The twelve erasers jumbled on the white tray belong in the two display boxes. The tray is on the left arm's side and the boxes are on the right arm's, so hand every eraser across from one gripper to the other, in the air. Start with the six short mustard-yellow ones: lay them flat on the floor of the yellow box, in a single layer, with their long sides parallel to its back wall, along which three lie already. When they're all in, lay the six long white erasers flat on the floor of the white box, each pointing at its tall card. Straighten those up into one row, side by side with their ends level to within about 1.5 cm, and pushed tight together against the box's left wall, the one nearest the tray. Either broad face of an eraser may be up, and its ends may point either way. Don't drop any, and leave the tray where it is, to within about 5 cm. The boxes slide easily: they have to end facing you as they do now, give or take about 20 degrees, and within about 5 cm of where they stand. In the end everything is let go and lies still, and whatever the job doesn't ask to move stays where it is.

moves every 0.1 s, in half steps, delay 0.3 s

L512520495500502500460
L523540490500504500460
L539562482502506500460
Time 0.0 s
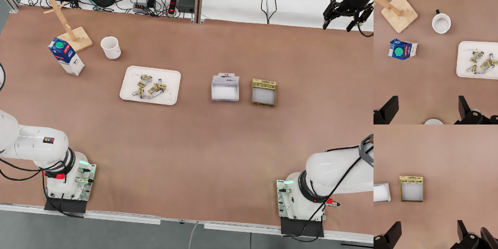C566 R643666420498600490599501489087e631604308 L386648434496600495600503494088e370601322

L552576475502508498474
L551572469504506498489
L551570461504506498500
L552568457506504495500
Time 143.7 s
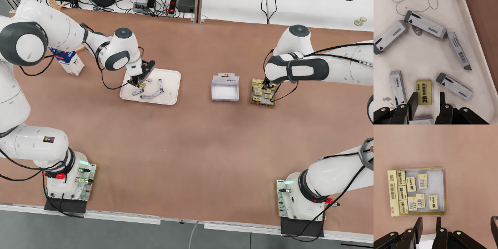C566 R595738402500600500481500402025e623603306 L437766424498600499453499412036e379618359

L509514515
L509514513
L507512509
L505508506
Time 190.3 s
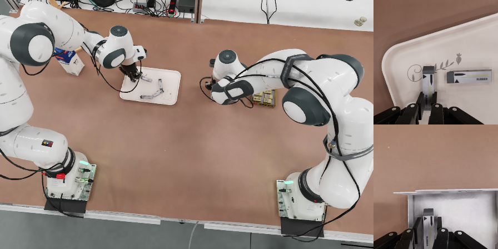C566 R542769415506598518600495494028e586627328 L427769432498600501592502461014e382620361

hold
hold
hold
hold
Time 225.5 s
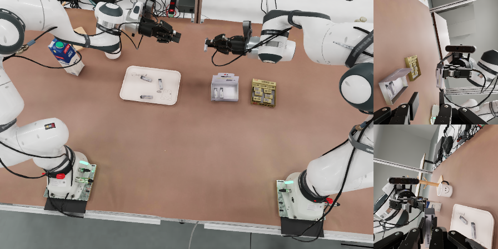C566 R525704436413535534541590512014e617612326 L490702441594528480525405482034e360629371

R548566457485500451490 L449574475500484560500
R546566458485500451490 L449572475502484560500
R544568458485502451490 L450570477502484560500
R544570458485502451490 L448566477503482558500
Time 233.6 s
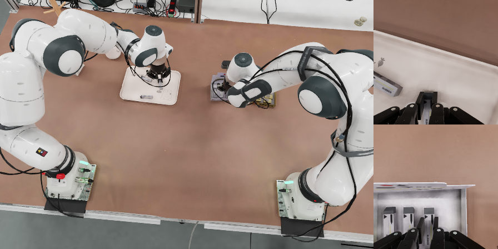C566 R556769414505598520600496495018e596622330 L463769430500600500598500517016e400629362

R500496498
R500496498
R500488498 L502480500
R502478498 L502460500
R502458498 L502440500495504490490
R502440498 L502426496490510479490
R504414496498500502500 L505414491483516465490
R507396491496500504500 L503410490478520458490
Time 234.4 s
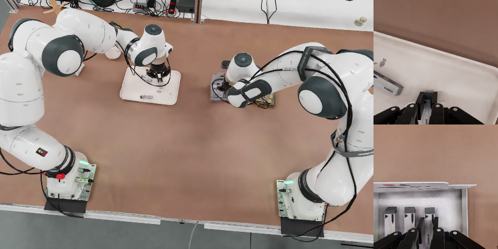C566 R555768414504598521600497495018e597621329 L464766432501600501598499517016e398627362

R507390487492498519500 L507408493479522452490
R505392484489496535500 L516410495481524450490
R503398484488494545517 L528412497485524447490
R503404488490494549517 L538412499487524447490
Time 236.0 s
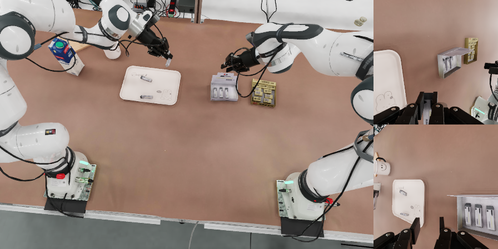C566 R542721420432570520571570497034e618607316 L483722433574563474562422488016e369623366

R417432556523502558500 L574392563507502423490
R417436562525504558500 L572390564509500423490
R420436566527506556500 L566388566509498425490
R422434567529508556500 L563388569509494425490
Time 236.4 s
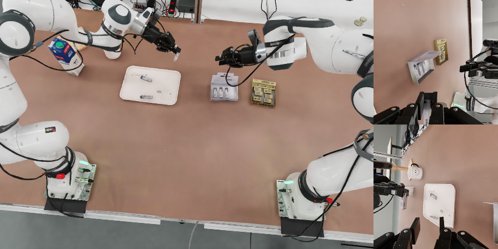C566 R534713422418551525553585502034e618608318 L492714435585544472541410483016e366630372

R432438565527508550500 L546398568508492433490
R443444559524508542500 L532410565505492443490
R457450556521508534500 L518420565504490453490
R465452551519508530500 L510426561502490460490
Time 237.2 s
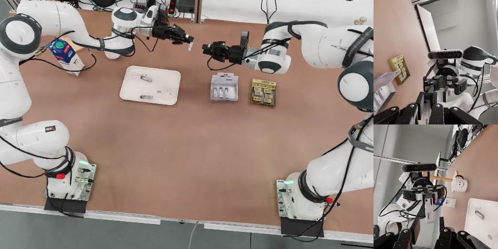C566 R517702430406511533517597517034e617614330 L507701439595510471503403475016e362645383

R480460542514508521500 L491448551500492476490
R480462542514510521500 L490448549500492476490
R484466542514510519500 L490460543498492480490
R489470537511508515500 L493478529499494486490
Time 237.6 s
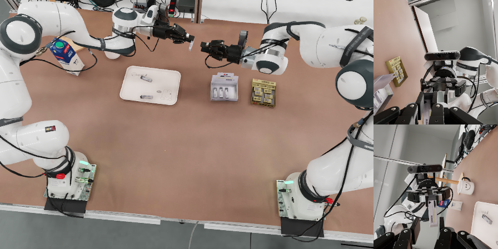C566 R515700431406505533512597519034e617616332 L508699440596508472500403475016e362647383

R493472535511508513500 L497492512497498492490
R495472535509508511500
R497472534509508511500 L505502493
R497472534509508511500 L505502493
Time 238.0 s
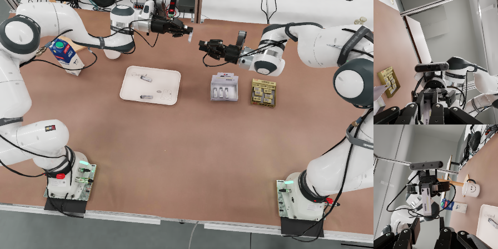C566 R513699432406502534509597521034e617617333 L506694447597499475493403475016e360650384

R497478528507506509500 L504502496
R498488520505504506500 L504502496
R499496510 L502504496
L502504496
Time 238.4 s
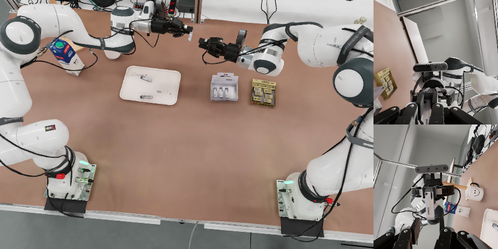C566 R513696435407497537506597523034e617617334 L506693446597497475491403476016e360651385

L502504498
R500498496 L500504498
R500498496 L500504500
L498504500
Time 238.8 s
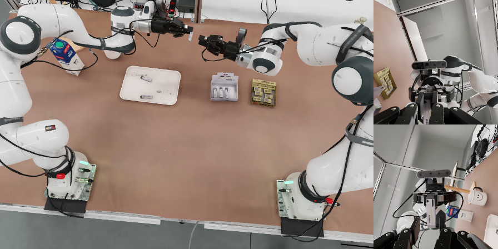C566 R513696437407495538505597524034e618619336 L507693446597497474491403476016e360651385

L498504500
L498506500
L498506500
L500504500
hold
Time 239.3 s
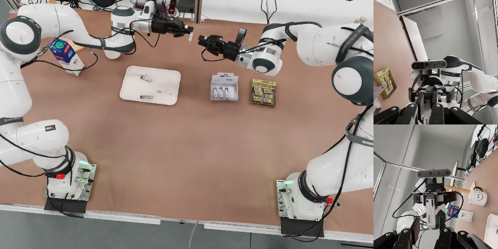C566 R513696437407495537505597524034e618619336 L507693446597498474491403475016e360651385

hold
hold
hold
hold
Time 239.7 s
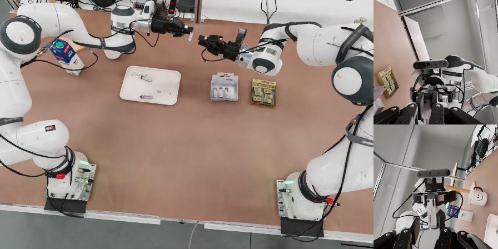C566 R513696437407495537505597524034e618619336 L507694446597499474493404475016e360650385

R486498501502500500500
R474498506
R473500509504502500500
R469502513
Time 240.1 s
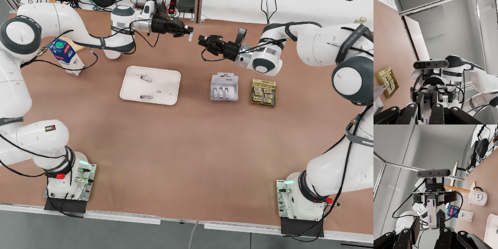C566 R513696437407495537505597524034e617619336 L507694446597499474493403475016e361650385

R469506517
R470510519
R470512521
R470516523
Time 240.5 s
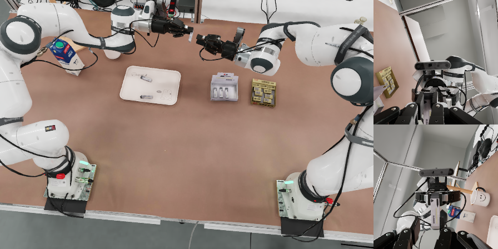C566 R510694437407494537505596526034e616619336 L507694446597499474493403476016e361650385

R470518525
R470520525
R476520522
R482520520
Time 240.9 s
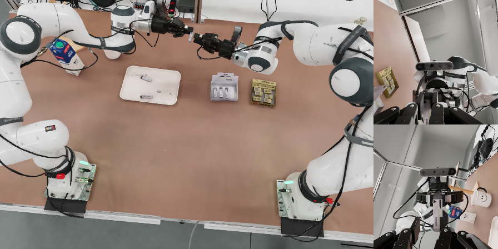C566 R507693437407495537505596526034e615619336 L507694446597499474493403476016e361650385

R486518519
R490518517
R489516515
R493512509
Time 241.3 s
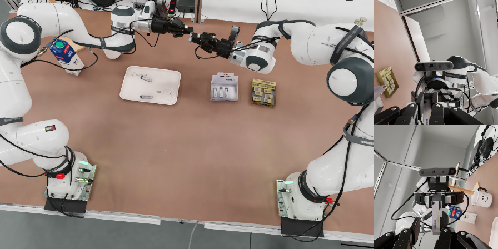C566 R505693438407495538505596526034e615620337 L507694446597499474493403476016e361650385

R496506504
hold
R502496500
R502494498
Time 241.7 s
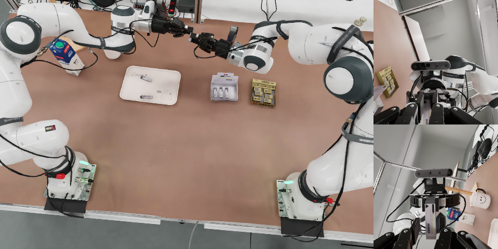C566 R504696440408495538505596526034e614622339 L507694446597499474493403476016e361650385

R502496496
R502496496
R502498496
R502498496
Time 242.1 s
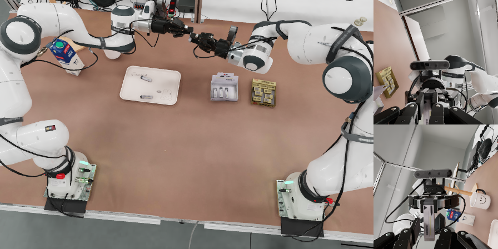C566 R504696441408495538505596526034e614623340 L507694446597499474493403476016e361650385

R502498496
R502498496
R504498496
R504498496498500500465
R504498496498500500465
R504498496498500500467
R504498496498500500484
R504498496498500500485
R504498496498500500486
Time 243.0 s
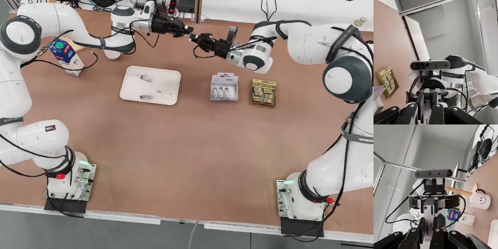C566 R504696441408495538505596526014e614622340 L507694446597499474493403476016e361650385

R502498496498500500486
R502498496
hold
hold
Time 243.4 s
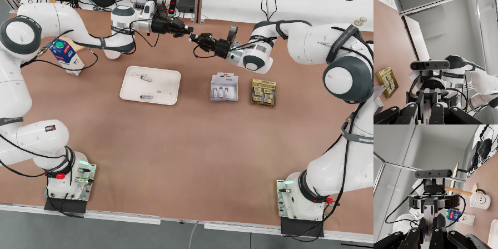C566 R504695441408495538505596526014e614622339 L507694446597499474493403476016e361650385

L496502502
L496502502500498500514
L496502504500498500513
L496502504500498500513
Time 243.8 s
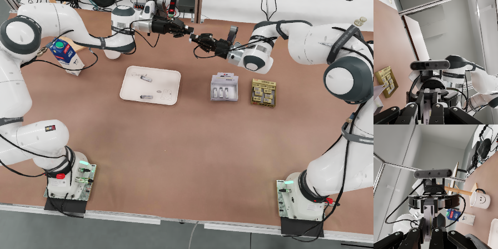C566 R504695440408495538505597525014e614622339 L507694445597499474493403476016e361650385

L496500500502500500505
hold
L500500496
L500500496
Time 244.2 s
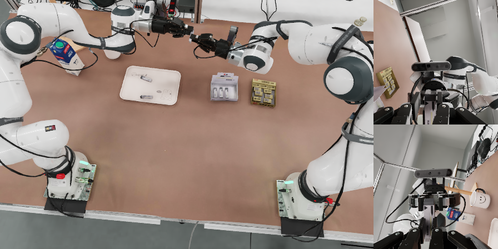C566 R504695440408495538505597525014e614622339 L507694446597500475494403476029e361650385

L499500494
L499500494
L500498496
hold
R518502494500498498490 L482502502
R535502489 L466508505504500500500
R554508479493496485490 L458526502514500505512
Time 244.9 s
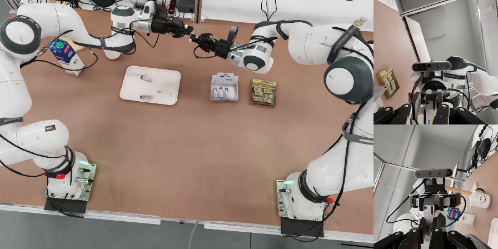C566 R504695440408495538505597525014e614621339 L507694446597500475493403475029e360650385

R571512469486492475490 L455544494527500510512
R583520458481490464490 L470564475538502517511
R588526454478488456490 L486582461546502522500
R586536450477490450490 L504590453551502527500
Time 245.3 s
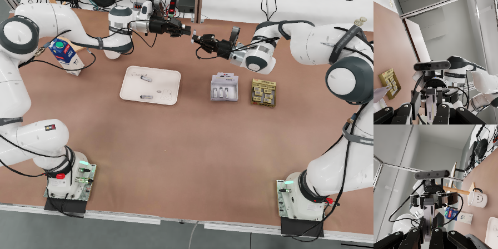C566 R508697439408499538508597523014e615620337 L503695447597500476493404472034e358650384

R584546448477490450490 L513592449555504529500
R580554448477490450490 L519588450555506531500
R576562451477490450490 L526584451555508531500
R574566455479492448490 L530580453555508531500
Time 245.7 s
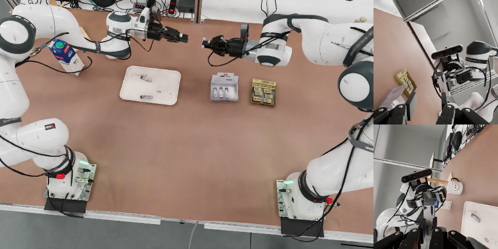C566 R521702434409526532531595510014e618613328 L501707442597511478499413450040e357648383

R572568457481492448490 L532578455555510529500
R568570458483494447490 L532576457555512529500
R564570456485494447490 L530576459555514529500
R564572456487494445490 L529576461553514529500
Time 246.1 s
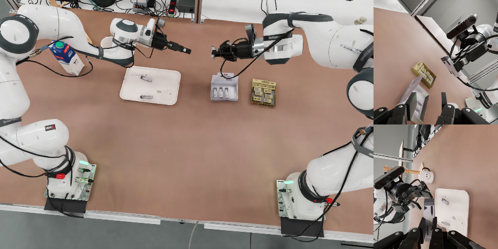C566 R533711427418552523554584501014e618609321 L506719434594528480506430429040e361645382

R562572458489496445490 L527576463553516529500
R563570460491496445490 L527576463553516529500
R563570460493496444490 L527574465553518529500
R565572462495496444490 L529572465553520529500
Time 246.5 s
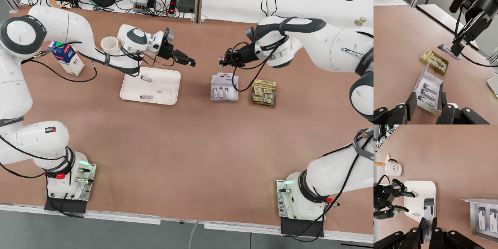C566 R543722421435574516575566495014e618608318 L511731427589543483508450414040e367644382

R563572462497498446490 L529570465551522529500
R561576464501498446490 L529564469549522528500
R557574467503498447490 L528558473547520526500
R540556476504498461490 L521536484536514521500
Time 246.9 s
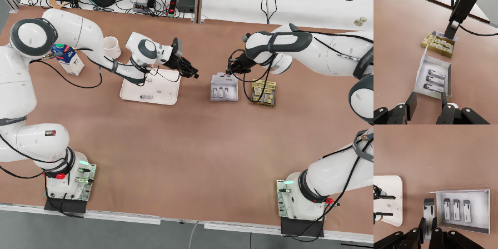C566 R552733416459590512591542493014e617608317 L515743420581557487504473404040e376645382

R531552483505498467490 L515526491530512517500
R525552492505496469490 L512516497525512514500
R524552496503496470490 L508514499523510512500
R516550499504496476490 L508508503519508510500
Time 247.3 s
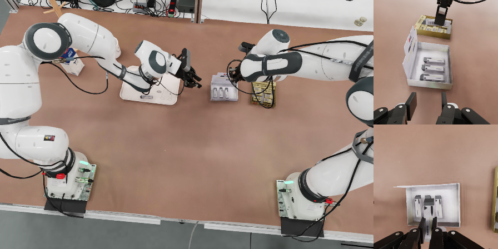C566 R560741411481597513598521492014e615608317 L519752414574566491498489401040e385644380

R508548503502496482490 L508502503515506509500
R505546506503496486490 L507496505511504507500
R503544508501494490490 L507492509511502505500
R501542510501494490490 L507490509508502503500
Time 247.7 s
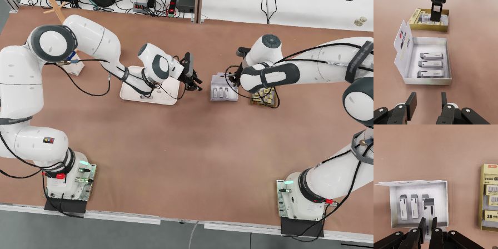C566 R563746409493599514599509492014e613609317 L519755413571570493494496400040e389644379

R501540512503494490490 L507490509508502503500
R499538514503496490490 L507492507
R497536514503496492490 L507494505
R497532514501496494490 L506496503
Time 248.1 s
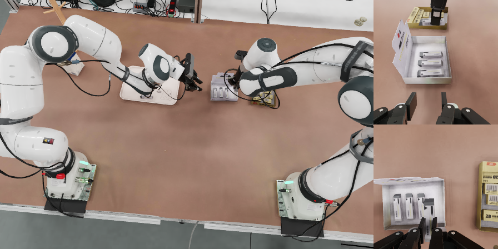C566 R564749409496599515600505492014e612610319 L519755413571571494492499400040e390643378

R497526514501494494490 L504498502
R497522516501494494490 L502502504
R497518516501494494490 L502502504
R495518516501494494490 L500502504
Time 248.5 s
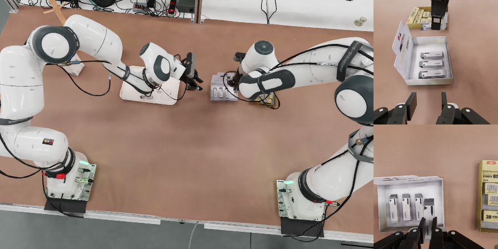C566 R564751408497599515600504491014e611610320 L520754414570572495492501400040e391642377

R495518516502494496490 L502502502
R495516514
R495514512
R499508508
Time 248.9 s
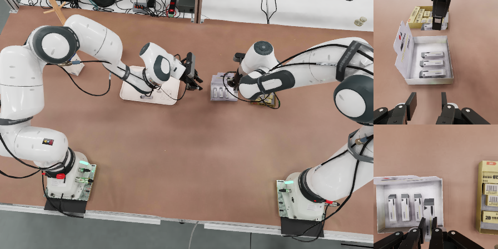C566 R564752409498599515600503493014e610611321 L520754414569572495493500400040e392642376

R498502504
hold
R502494498
R502494498 L504502500
